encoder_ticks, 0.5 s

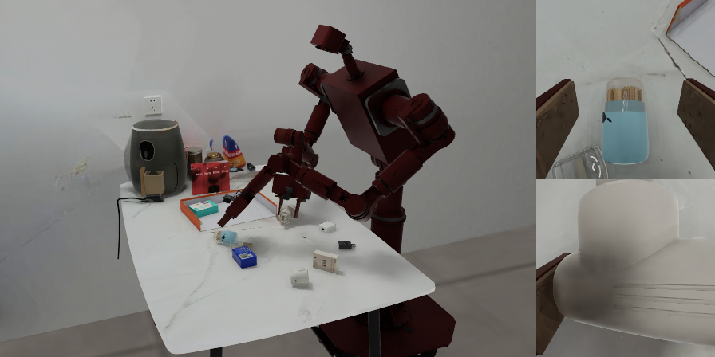R joints 152 -107 -125 -88 9 106 -2, 299 3 42, 23 22 -95, 70 -71 0, 56. L joints 14 97 -38 -73 -20 70 -21, 563 77 91, 53 -36 -77, -56 -83 0, 58. Camera 986 1678 841, -32 -88 -34, -94 34 0
3783,832,627,1043,2150,3258,2030,56,2207,3152,1614,1215,1826,2847,1807,58

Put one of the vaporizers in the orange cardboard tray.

3870,952,824,1091,2018,3284,2347,45,2207,3152,1614,1215,1826,2847,1807,58
